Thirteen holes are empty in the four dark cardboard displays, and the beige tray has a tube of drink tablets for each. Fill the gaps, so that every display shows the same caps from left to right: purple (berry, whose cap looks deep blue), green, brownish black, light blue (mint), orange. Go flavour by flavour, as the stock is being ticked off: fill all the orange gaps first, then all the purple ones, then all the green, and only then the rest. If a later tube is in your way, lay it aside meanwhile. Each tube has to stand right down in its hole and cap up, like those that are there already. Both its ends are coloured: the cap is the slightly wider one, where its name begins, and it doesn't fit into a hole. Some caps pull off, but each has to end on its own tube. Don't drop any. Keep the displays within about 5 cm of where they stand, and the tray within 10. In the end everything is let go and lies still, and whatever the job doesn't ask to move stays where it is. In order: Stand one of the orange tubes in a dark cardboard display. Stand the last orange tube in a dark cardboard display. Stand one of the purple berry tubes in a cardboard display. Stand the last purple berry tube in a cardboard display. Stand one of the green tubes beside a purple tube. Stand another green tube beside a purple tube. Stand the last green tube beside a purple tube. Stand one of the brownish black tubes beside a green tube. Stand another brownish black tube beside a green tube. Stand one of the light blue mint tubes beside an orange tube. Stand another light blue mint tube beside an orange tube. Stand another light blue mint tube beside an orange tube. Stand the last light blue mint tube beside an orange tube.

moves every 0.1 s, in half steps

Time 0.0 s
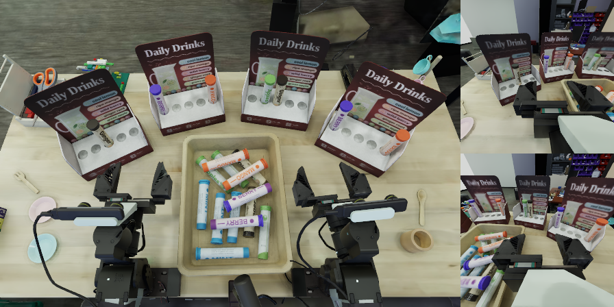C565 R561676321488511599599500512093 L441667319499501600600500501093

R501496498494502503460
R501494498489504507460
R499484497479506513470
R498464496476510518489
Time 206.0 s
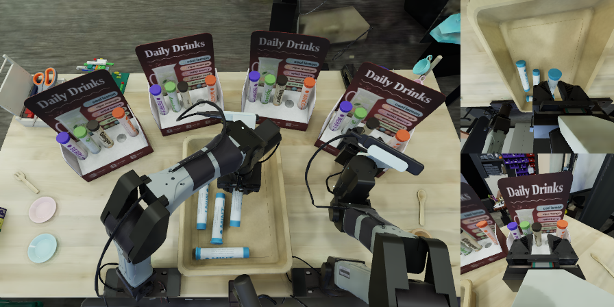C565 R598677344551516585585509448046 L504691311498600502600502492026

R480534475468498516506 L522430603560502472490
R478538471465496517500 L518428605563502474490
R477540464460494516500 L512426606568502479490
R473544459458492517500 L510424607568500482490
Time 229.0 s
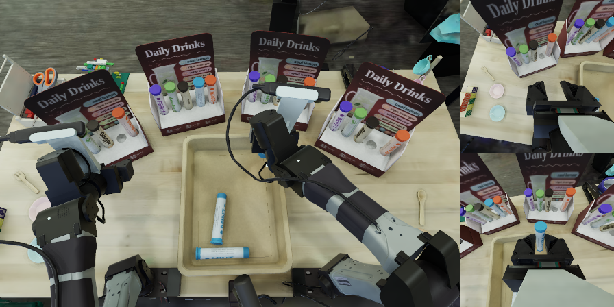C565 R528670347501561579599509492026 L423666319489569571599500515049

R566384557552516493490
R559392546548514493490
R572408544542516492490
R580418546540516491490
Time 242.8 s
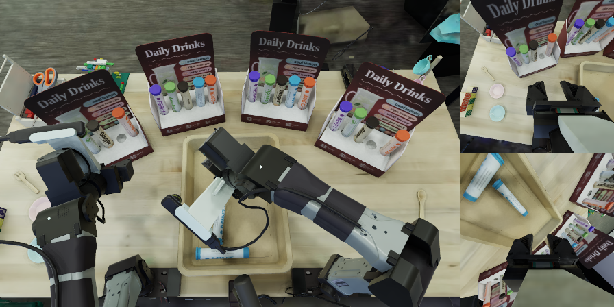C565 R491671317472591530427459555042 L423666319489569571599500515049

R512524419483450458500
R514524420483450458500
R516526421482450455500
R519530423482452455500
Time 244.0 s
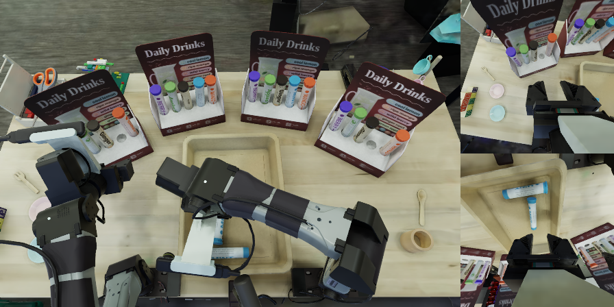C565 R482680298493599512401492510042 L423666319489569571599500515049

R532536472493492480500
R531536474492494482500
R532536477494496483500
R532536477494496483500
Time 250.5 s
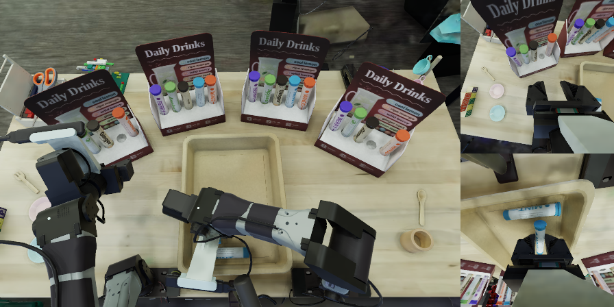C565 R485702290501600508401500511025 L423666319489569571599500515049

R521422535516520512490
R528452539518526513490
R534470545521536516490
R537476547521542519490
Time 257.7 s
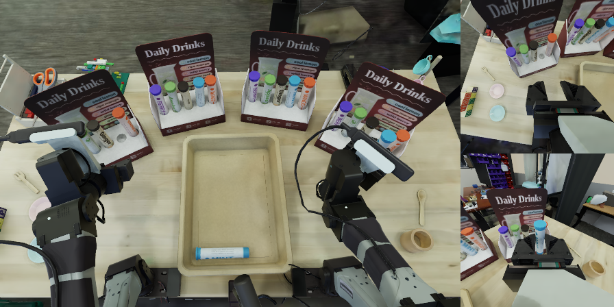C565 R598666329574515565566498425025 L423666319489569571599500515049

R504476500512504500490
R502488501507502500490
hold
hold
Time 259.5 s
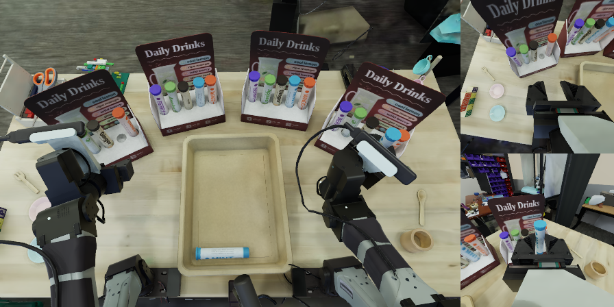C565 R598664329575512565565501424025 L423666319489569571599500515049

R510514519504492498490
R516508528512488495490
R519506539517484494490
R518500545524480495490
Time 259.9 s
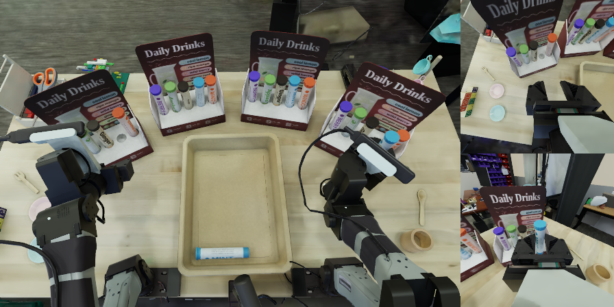C565 R602671331574513566567498426025 L423666319489569571599500515049

R514490552529478494490
R511480553532476493490
R503468543529480494490
R500460537531480495490
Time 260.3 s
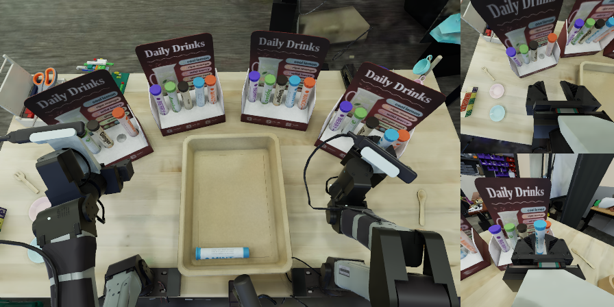C565 R606676337569508572572500431025 L423666319489569571599500515049

R499462534528482495490
R504474530524484495490
R500476521519488495490
R499470518519488495490
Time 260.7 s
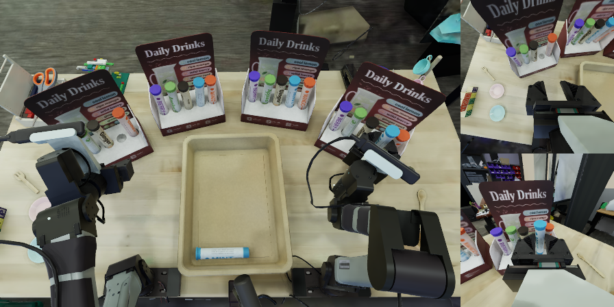C565 R607676340565504576576503435025 L423666319489569571599500515049

R499474518518490497490
R503478518516490496490
R503480515516492496490
R500480516514490496490
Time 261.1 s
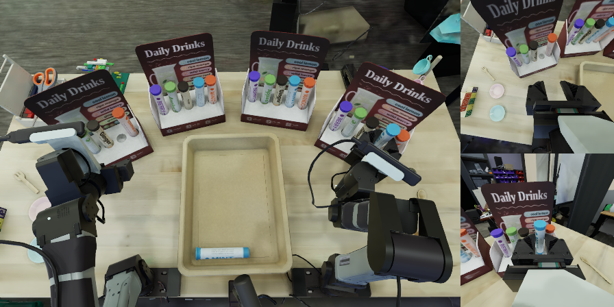C565 R608676342563500577577504437025 L423666319489569571599500515049

R500482516514490496490
R499484513511492497490
R498484511510494499490
R497484510508496498490
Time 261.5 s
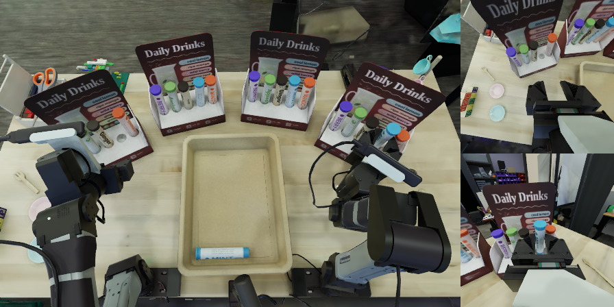C565 R609676343562498578578505438025 L423666319489569571599500515049

R498484508507496500490
R498484508507496500490
R498484508505496499490
R499484506505496499490
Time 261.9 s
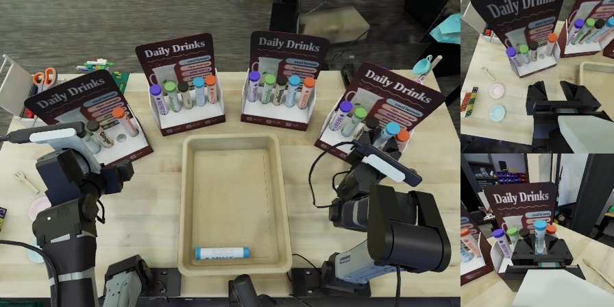C565 R608676343561498579579505439025 L423666319489569571599500515049

R500484504505498499490
R500484504505500499490
R500486504505500499490
R501486503
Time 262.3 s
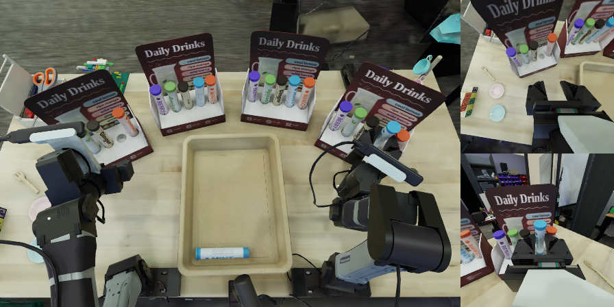C565 R608675344561496579580506440025 L423666319489569571599500515049

R500492500
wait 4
R500502500
R499502502
R501506503
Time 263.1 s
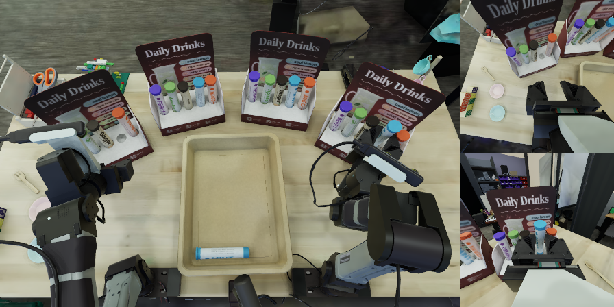C565 R608674344561495579580507440025 L423666319489569571599500515049

R501510503497500501490
R501516503
R501516503495500501490
R501520503495500501490
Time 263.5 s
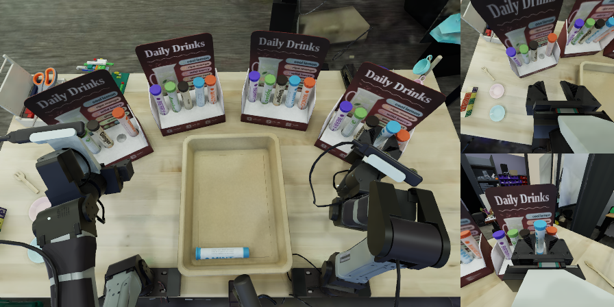C565 R608675344561496579580506440025 L423666319489569571599500515049

R501522503495500501490
R500528504492500502490
R501528505492500502490
R501520505495500501490
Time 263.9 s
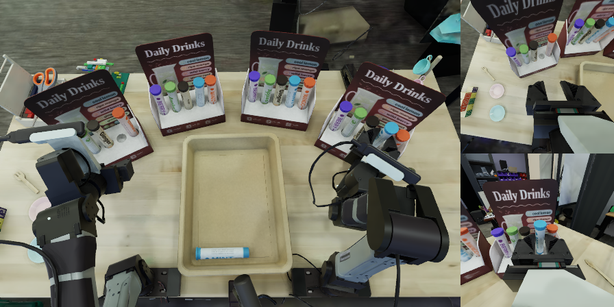C565 R609678345561498580580505440025 L423666319489569571599500515049

R501524505492500502490
R500524504492500502490
R500524504492500502490
R501530503492500502490
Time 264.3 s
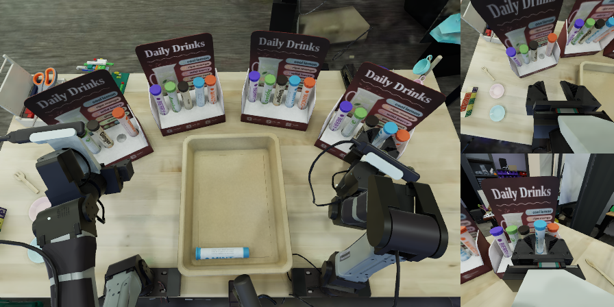C565 R609679345561500580579504439025 L423666319489569571599500515049

R501532503489500503490
R501524503492500502490
R500518500495500501490
R499518502495500501490
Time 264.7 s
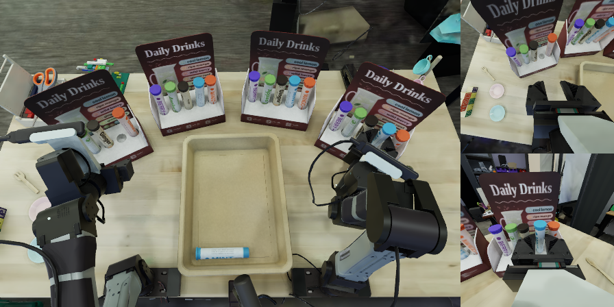C565 R609681345561501580579504439025 L423666319489569571599500515049

R500516500495500501490
R500514500
R500514500
R500512500
R500512500
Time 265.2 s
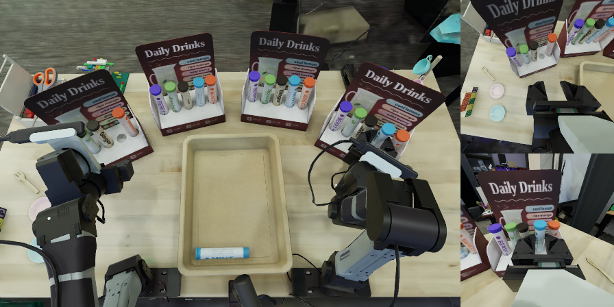C565 R609682345561501580579503439025 L423666319489569571599500515049

R500510500
R500510500
R500508500
R500508500
R501506498
R499506497
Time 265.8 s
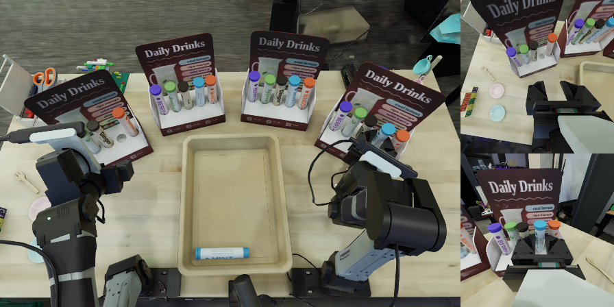C565 R609682346561502580580503439025 L423666319489569571599500515049

R499506497
R499506497
R499506497
R499506497
R499504497
R499506497
R499504497
R499504497
R499504497
R499504497
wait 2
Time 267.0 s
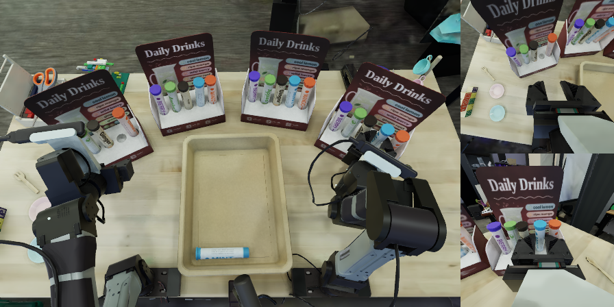C565 R609683345560503580580503440025 L423666319489569571599500515049

hold
hold
hold
R502496501500500500514
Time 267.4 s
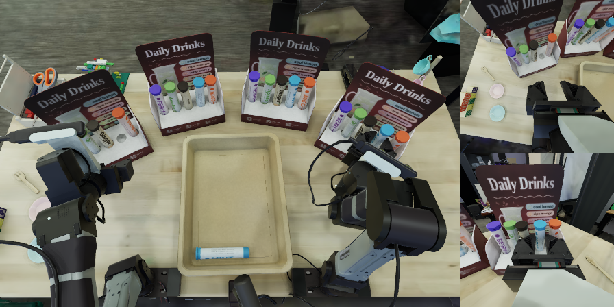C565 R609683345560504580580502440026 L423666319489569571599500515049

R502496501502500501514
R499496502502500501511
R501492503
R501492503
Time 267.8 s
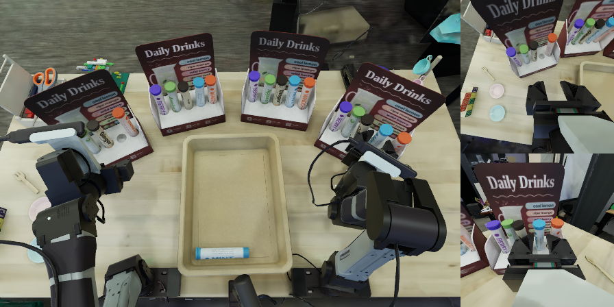C565 R609684345560504580580502439038 L423666319489569571599500515049

R501492503
R495494488501502503500 L486506501497496498500
R489498475498502503500 L470510499494492499500
R483502469497502505500 L445502496494482499500
R483508469494502506500 L428486493500480500500
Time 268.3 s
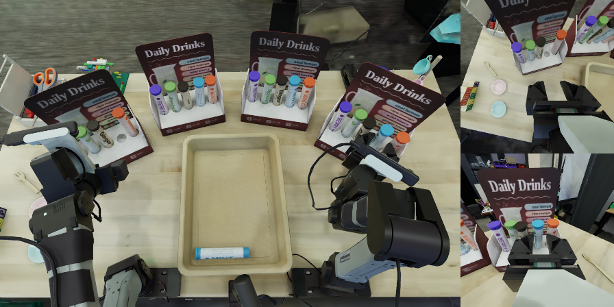C565 R607682342561505579579503439038 L417668318485572568597499523049

R485512478492502507500 L432474493503482502500
R487512479490502506500 L432470490505484503500
R488516481489502507500 L434470490504486505500
R488522481487502506500 L425468486504482505500
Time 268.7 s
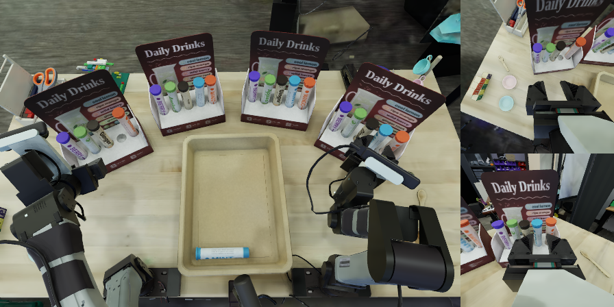C565 R605681339560507579579504439038 L404665315474571566593499537049

R490524485487502506500 L448474493504490505500
R492516491487502506500 L448476493502490504500
R491506495489502507500 L441478491503490502500
R492500498492502507500 L436478491503488502500
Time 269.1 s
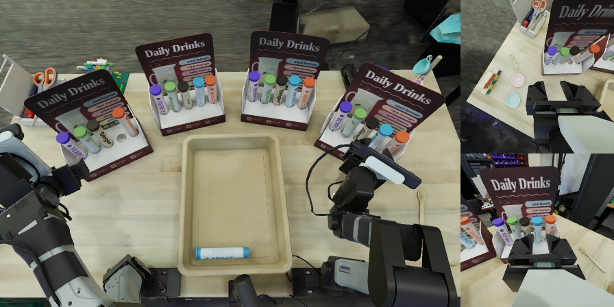C565 R604681337560512579579504439038 L394663313468571563588499547049

R490502494487502511500 L437480489502488504500
R488508489483502513500 L442478492504490505500
R482508483478500515500 L449476496504492505500
R478516478472498516500 L459478499504496505500
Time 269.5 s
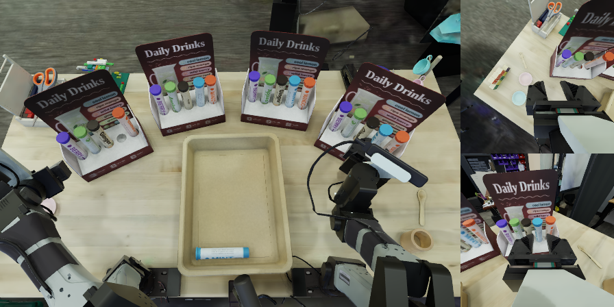C565 R602679335559518579579506439038 L384663310462571559583499555049

R465530477462492513500 L478480506504502505500
R454538476455486511500 L489484507504504505500
R438542476449476508500 L495484509504504505500
R430540473446470506500 L497484510504504505500
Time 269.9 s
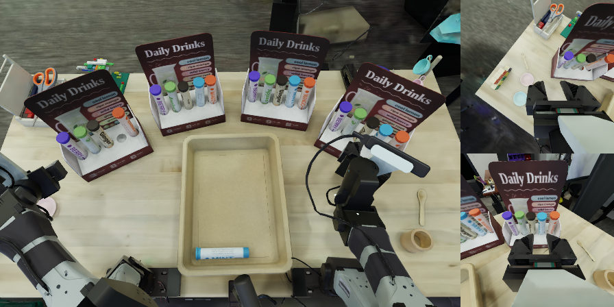C565 R595679332552533579584501445038 L383662309462571559583499556049

R421536473447464504500 L495486509504504505500
R419536472449462500500 L496486507502504504500
R419534469448460498500 L496488507502504504500
R420530467450458494500 L497490505
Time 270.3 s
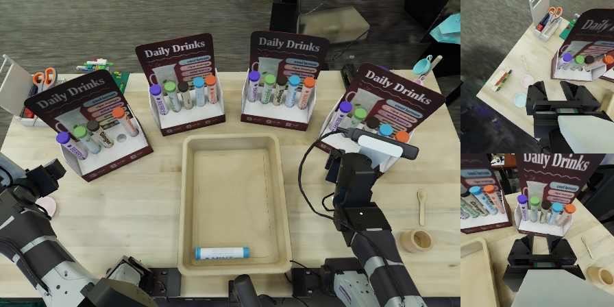C565 R583681329536551578592493462038 L382660310461569561584499554049

R422522467453456494500
R422518467457454494500
R423516465457454494500
R423514465459452495500
